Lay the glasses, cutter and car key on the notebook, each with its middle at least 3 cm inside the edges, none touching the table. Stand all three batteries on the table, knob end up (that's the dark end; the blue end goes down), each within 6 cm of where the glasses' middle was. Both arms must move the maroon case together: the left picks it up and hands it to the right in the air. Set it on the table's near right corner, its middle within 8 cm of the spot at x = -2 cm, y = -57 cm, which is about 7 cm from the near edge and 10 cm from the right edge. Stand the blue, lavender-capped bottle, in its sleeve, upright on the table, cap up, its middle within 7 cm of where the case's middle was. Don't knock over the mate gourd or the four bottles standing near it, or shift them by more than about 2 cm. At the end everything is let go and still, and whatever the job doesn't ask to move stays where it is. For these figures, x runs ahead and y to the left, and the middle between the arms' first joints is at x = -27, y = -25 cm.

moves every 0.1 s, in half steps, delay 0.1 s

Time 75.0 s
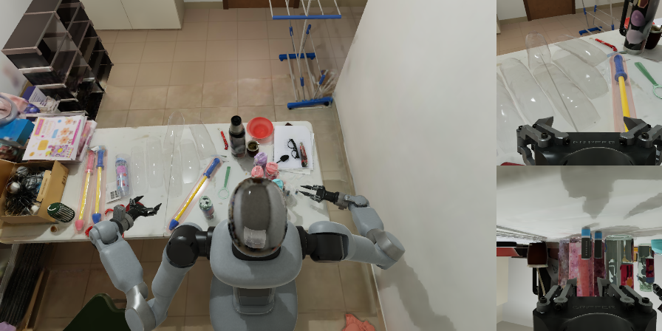C561 R567832399407513534466501406029e631766303 L381808375530561573592500462102e411771249

L438538480489504504500
L438536482491504503500
L438536482491504503500
L440538480491502503500e451462512
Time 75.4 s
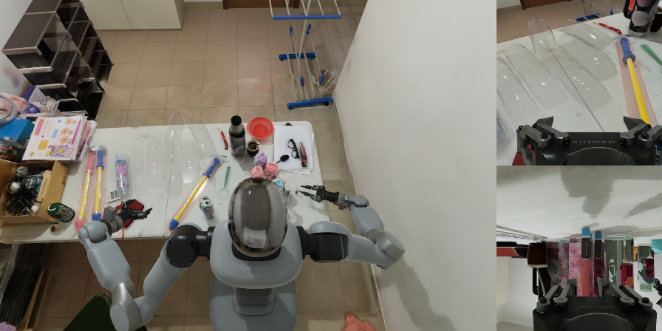C561 R567832399407513534466501406029e631766303 L370814373531565569591501458102e402765250

L440536482491504503500e449458512
L439540478489504504500
L438536480489504502500
L440536480491504503500
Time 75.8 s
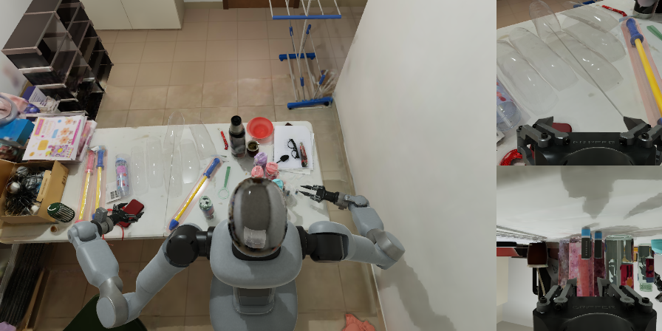C561 R567832399407513534466501406029e631766303 L357821369531571563589501455102e392757254

L438534484491502505500e457464528
L440536482491502503500e455458529
L438536480491504505500
L437538476489504504500
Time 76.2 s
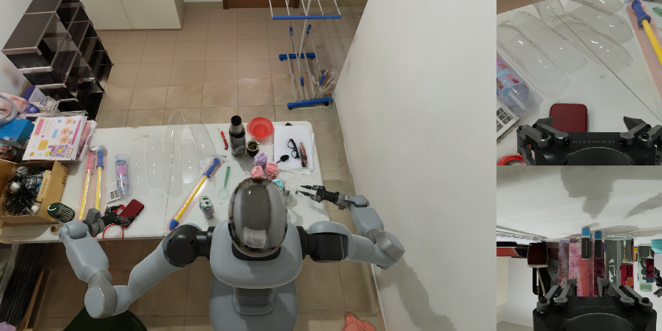C561 R567832399407513534466501406029e631766303 L347827367531574559588501452102e384752259

L438536480489504502500
L461520488
L466520486496500501500e478474523
L466522486496502501500e473470530
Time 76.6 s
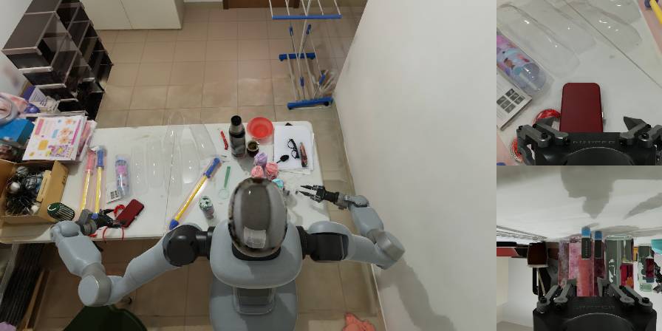C561 R567832399407513534466501406029e631766303 L336833364532578554586501449102e378749268

L458522483493502503500
L474516488
L481510493496500501500
L483510493
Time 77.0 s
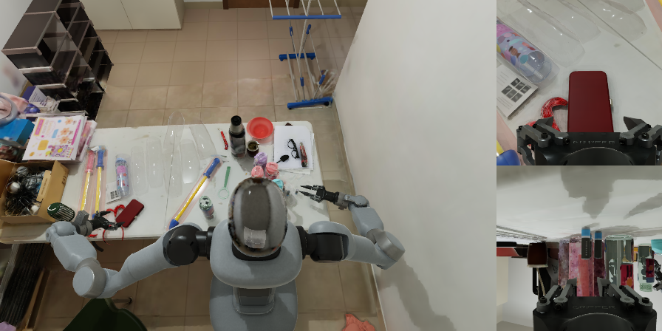C561 R567832399407513534466501406029e631766303 L330837362531580551585500448102e374745273

L481508495e487482520
L483510493498500502500e487480518
L483510491
L489508494498502502500
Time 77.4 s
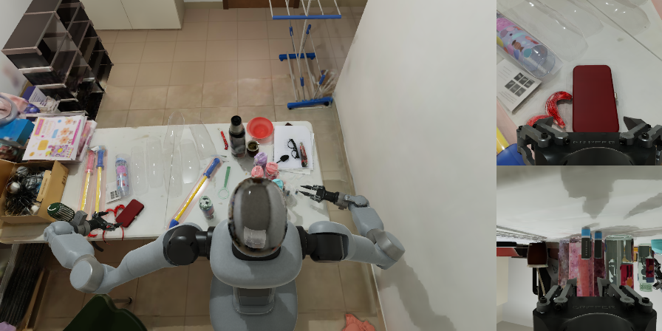C561 R567832399407513534466501406029e631766303 L327838361531581550585500447102e372743276

L490504498
L490504498
L488506496e491486517
L492504497e492484511
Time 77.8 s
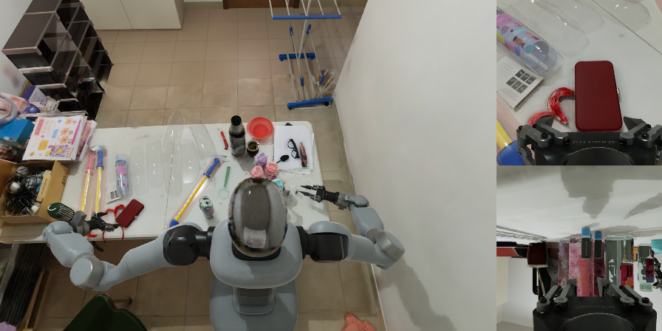C561 R567832399407513534466501406029e631766303 L325839361531581549584500447102e372743278

L495502493
L499502496
hold
hold
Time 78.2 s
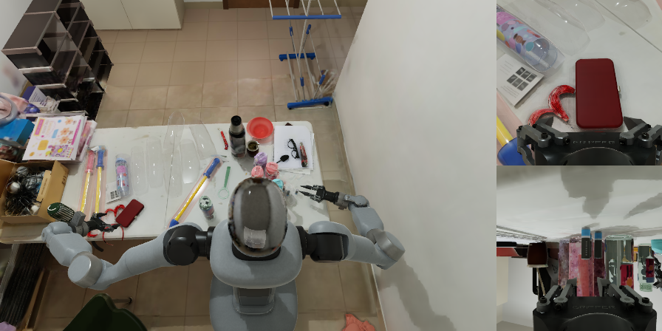C561 R567832399407513534466501406029e631766303 L324840360531582549584500446102e371741279

hold
L512506504
L523512506498498500500
L535522510
L538526514500500500500
L534532516500498500500
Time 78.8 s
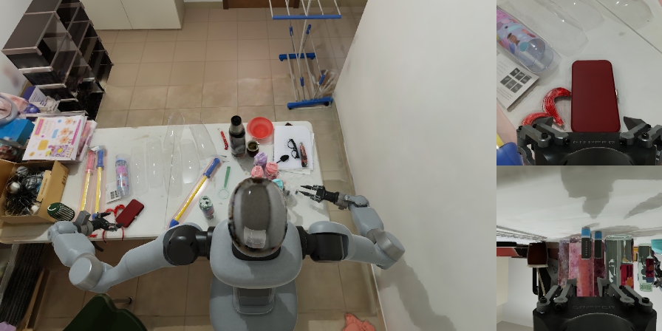C561 R567832399407513534466501406029e631766303 L329843362530582549585500448102e372742277

L530534517
L521530520
L515528519
L508522511
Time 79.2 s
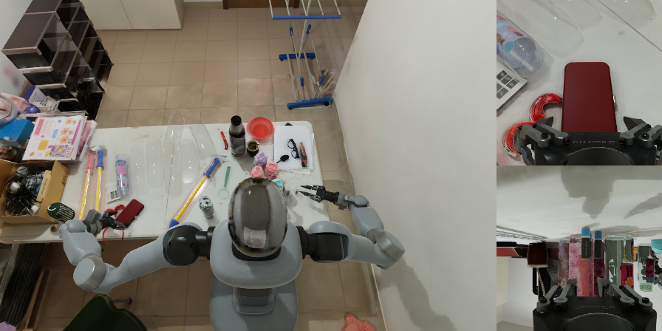C561 R567832399407513534466501406029e631766303 L334849366530582549586500448102e373745277

L505518507
L502510502500498500460
L500504498500498500460
L504508490498500500460
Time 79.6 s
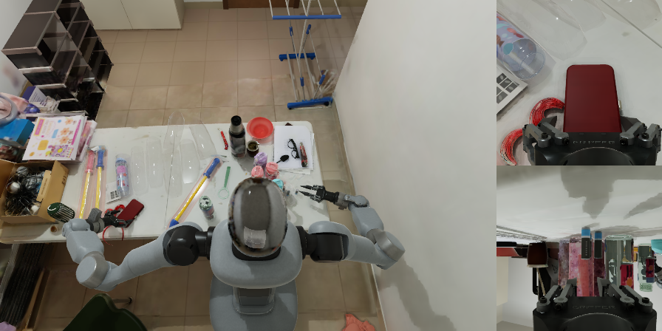C561 R567832399407513534466501406029e631766303 L334850368529581551586501449087e373746279

L506510487496500499460
L506510487496500497460
L506510489496500497460
L506492489
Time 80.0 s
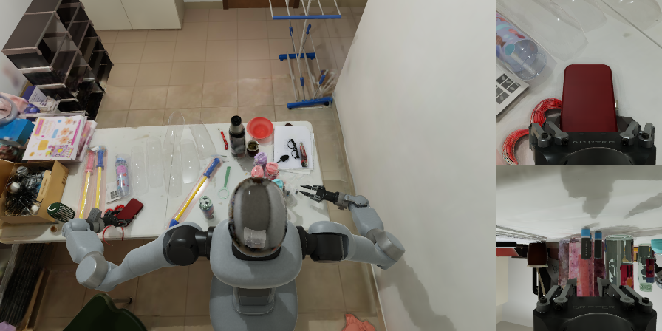C561 R567832399407513534466501406029e631766303 L334850369529581551586501449082e373746278

L506472487
L505444495
L503424507
L505452507
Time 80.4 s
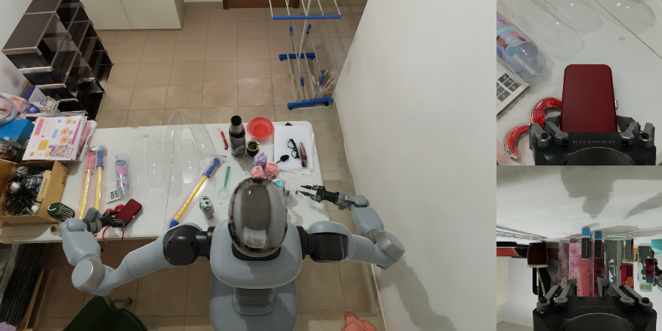C561 R567832399407513534466501406029e631766303 L334843366529582549587499450082e373742275

L505484505
hold
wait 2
R491478503489502502500 L517490507510506502490
R483458505479504507500 L535482512520510503490
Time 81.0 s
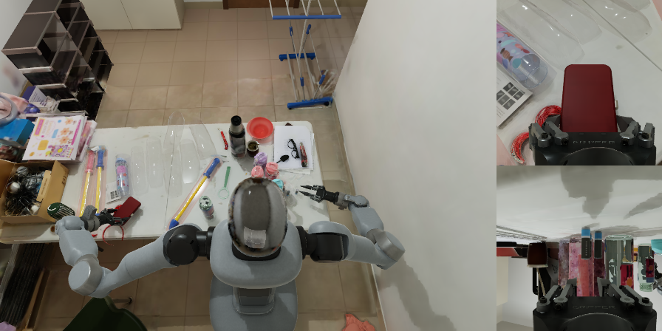C561 R567832399407513534466499406029e631765302 L335839367530581550586500449082e373740273

R472440508474506508500 L546478516526514504490
R468434507472508510500 L553474521530516505490
R475448502483504507500e515474482 L538478516522512503490
R476450500481502505500e514474486 L541480513520510501490
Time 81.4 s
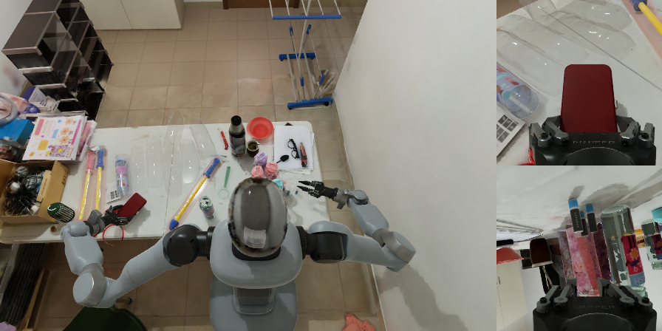C561 R563821401408514536461480410029e636758299 L344835370533572561580512442082e377744265

R474442508472506508500 L547472520526514504490
R479450505481504505500 L539482512518510503490
R477452502479504505500 L540480517518510503490
R473444506470508507500 L549472520524514504490
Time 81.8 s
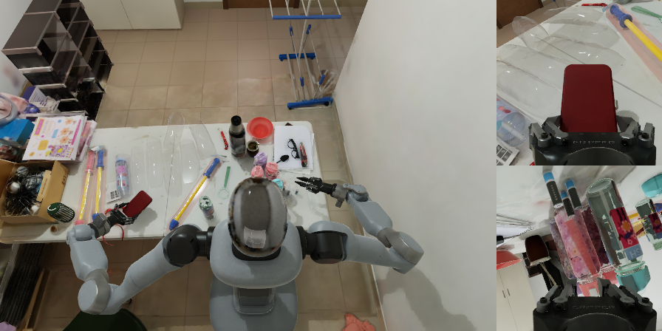C561 R559811403409517537459463417029e639752297 L352830373537564568575522438082e381747260

R477454504483504505500 L539482512516510503490
R474456500481504505500 L538478516516510503490
R471446505470508507500 L551472522521512505490
R475456502481502505500 L538482514516508503490e522526489
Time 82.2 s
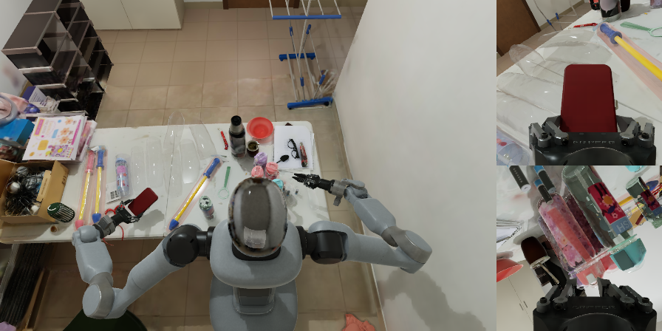C561 R555801404410519539457446428029e643745297 L361826376541555572569532436082e384749257

R471460501481502505500 L540478515514510502490e522528491
R466448509471508505500 L549472520517512505490
R475456504483504503500 L540480517514510502490
R471458501483504503500 L540478517512508502490
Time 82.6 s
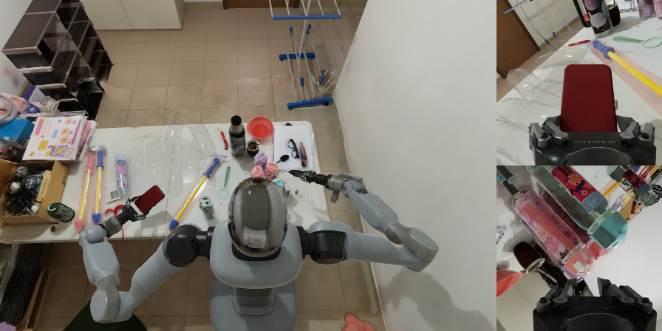C561 R550793405411523539457433440029e644739297 L369822378545549574564540435082e388754255

R463454506469508505500 L554474517515512505490
R449440504466506507500 L568470521517514507490e532534491
R446442506468508507500 L566470521515514506490e533538495
R443448503468508507500 L565466523514512504490
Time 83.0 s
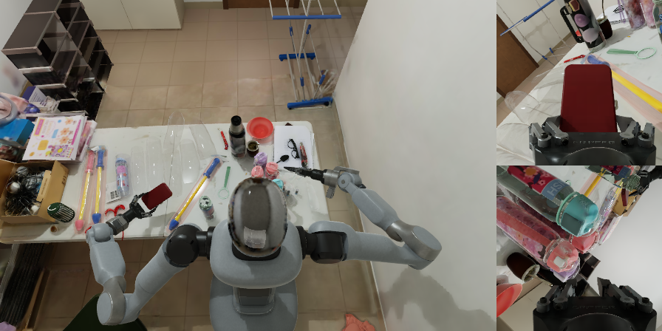C561 R543785406412527539457420458029e645736299 L379818381549544575557548434082e392757253

R439452500468506507500 L565466523511512506490
R437458500468506507500 L568468521509512506490
R435462500468506507500e490526539 L569468521509512506490e520524501
R434470497466506507500e488526547 L568470521507512507490e522526502
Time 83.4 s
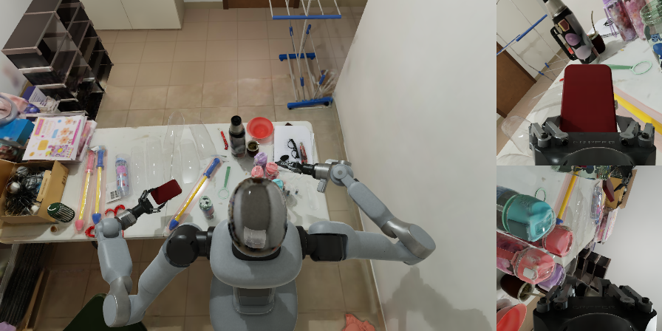C561 R530776407413533536459410486029e643742304 L394812385555540573549556433082e396761252

R433476499467508505500 L568468521505510507490
R432482497467508505508 L568468521503510507490
R432484495467506505508 L570470519503510507490
R432492495466506507518 L570470519501510508490
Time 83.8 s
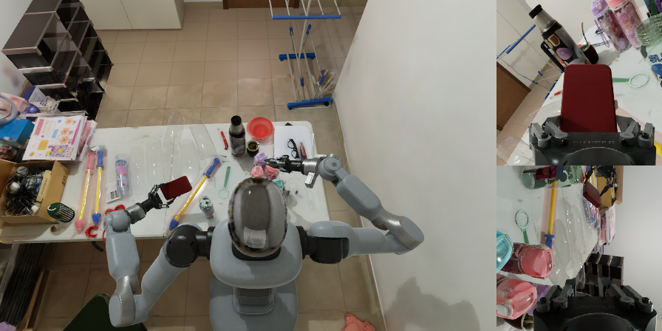C561 R517773406414540532463408514034e639749313 L407807389558542570541559431082e398764253

R434496495466508507514 L570468519499510508490
R434504493467508505522 L570468519498510510490
R436506494467506505515 L570470519496508510490e489504516
R436510492465506506522 L572470520494508509490
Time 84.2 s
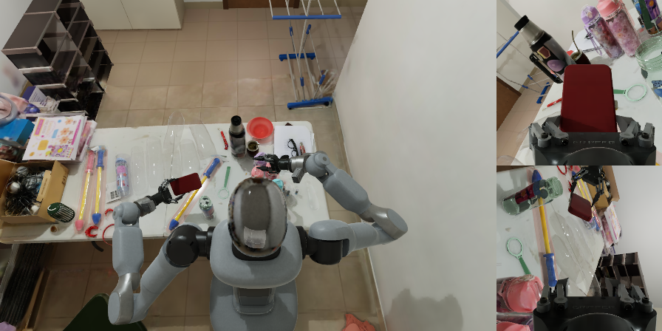C561 R506773405414543528467413536053e633757323 L418803391559547566534560428082e397763254

R440514494465508504515 L572470518492508509490
R442518493465506504522e445546542 L572470516490508511490
R442518493463506504515e443544537 L570472515490508511490
R444518495463508506522 L570470515488506512490
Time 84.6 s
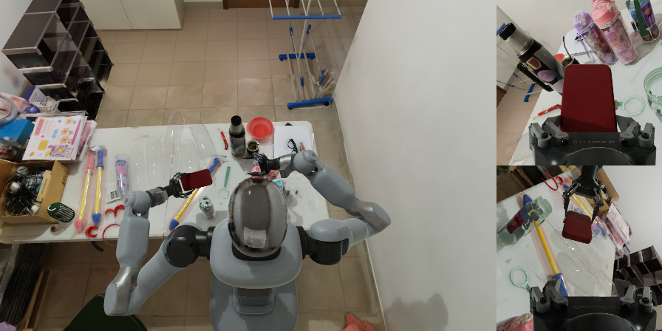C561 R492777403414547519473426562081e623766333 L433797396557556559526556421082e391762261

R446516495467506505516 L567474513486504512490
R466512497479504503510 L547480508493506507490
R472508498484504501500 L538486506493504505490
R472512498480504501500 L533490507491500507490
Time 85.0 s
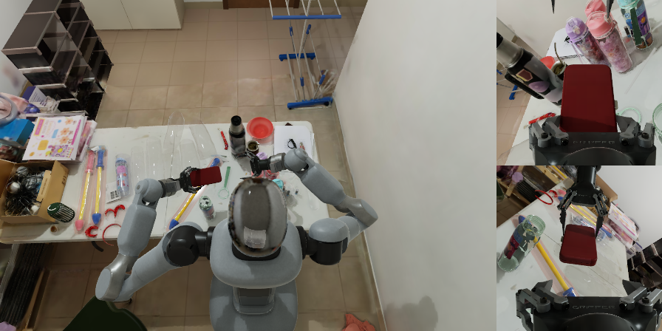C561 R483779402413548513479440577100e614772339 L444793398555565553521551416082e382759272

R472510496482502501500 L535484508493502507490
R478508498486502502500 L529488507493502505490
R486506498492502501500 L517492505
R488506498492502501500 L514494504497502504490
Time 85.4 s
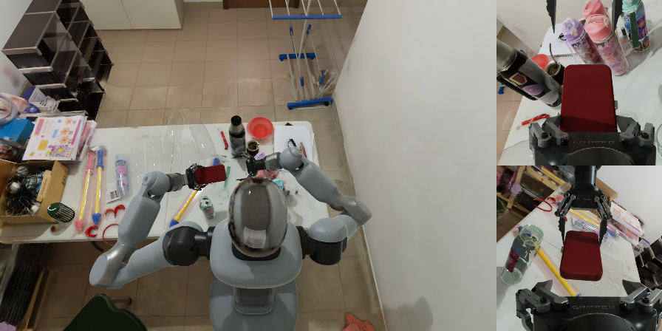C561 R479781402413548510481448583100e610774341 L449791399552570549519546413082e377755280

R488504498490502500500 L514494504495502503490
R488506498492502501500 L513492506
R490504498494500501500 L512496504498500502490
R490504498494500501500 L510496504498500502490
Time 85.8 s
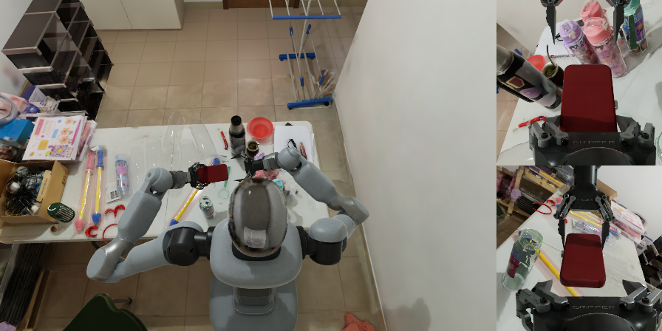C561 R477782401413548508482453586100e608775342 L452790400552572546517544412082e374752285

R492506499494502499500 L512494504497500504490
R492504499494502499500 L509496506
R492502499494500501500 L510494504
R494502499e488508500 L504498503
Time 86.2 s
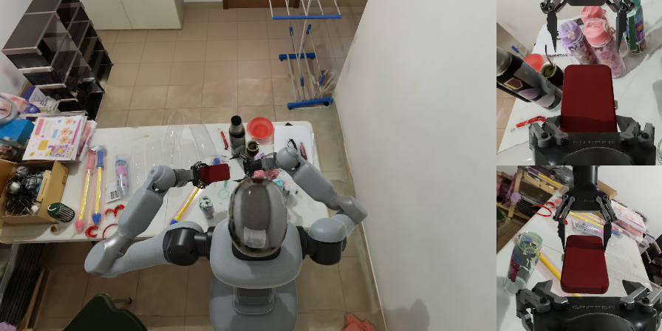C561 R475783401413548507483457589100e606776343 L454789400550574545517542411082e373750289

hold
Le495492507
Le495492507
hold
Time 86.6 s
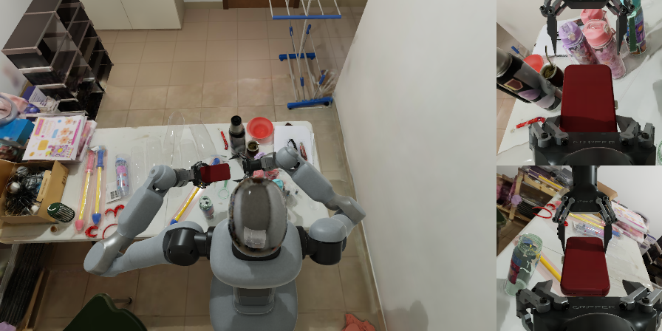C561 R474783401412548506483458589100e605776343 L455789400550574545517542411082e372749290

hold
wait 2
R490506500
R478514500
R470518497
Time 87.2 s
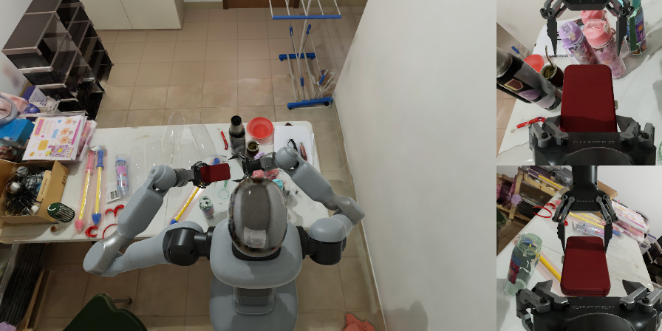C561 R474783401413548506483458589100e605777343 L455789400550574545517543411082e372749290

R472518498
R476514498
R480512501
R484510501
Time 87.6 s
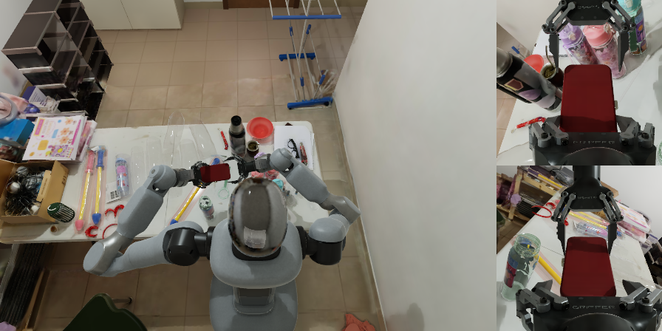C561 R468787401413548506483458589100e601779344 L455789400550574545517543411082e372749290

R486508500
R488504500
R492504501
R491504503
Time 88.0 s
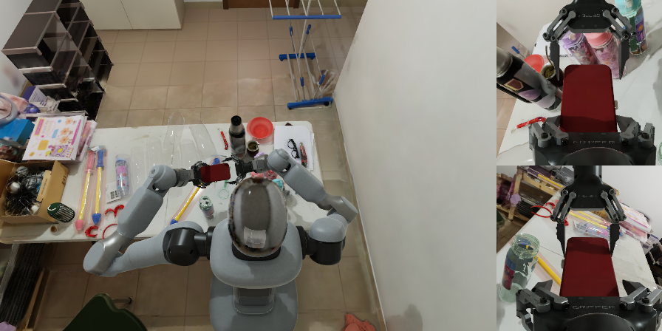C561 R466788401413548506483458589100e599779344 L454789400550574545517543411082e372749290

R489504502
R490504500
R494502501
R498500502502500500460
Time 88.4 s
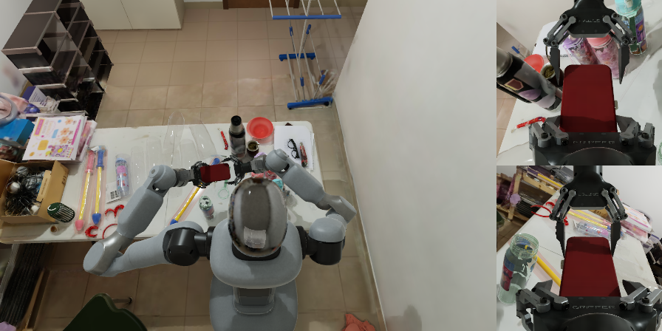C561 R464789401413548506483458589100e598780345 L454789400550574545517543411082e372749290

R498498502502500500460
R498498500500500500460
R499498496500498500460
R499498496500498500460
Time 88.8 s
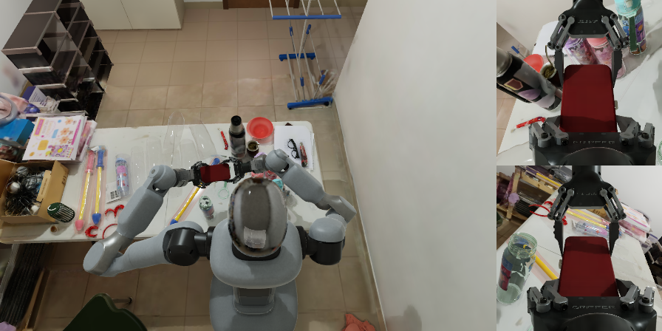C561 R464789402413548507484458589082e598780345 L454789400550574545517543411082e372749290

R499500496500500500460
hold
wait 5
L500498500498500500520
L500498500498500500520
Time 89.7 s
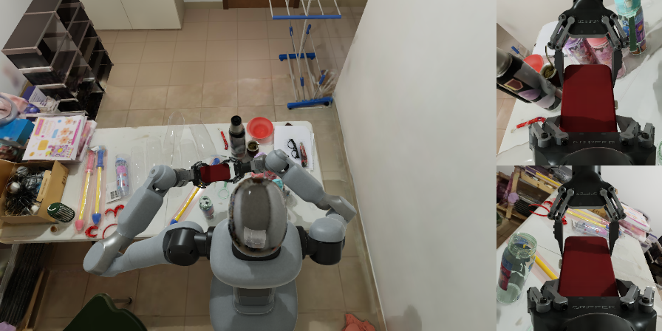C561 R464789402413548507484458589082e598780345 L455789400550574545517543411083e372749290

L500500500500500500518
R501498504 L500504498498500500506
R501496506 L500504498
R501496504 L500504498
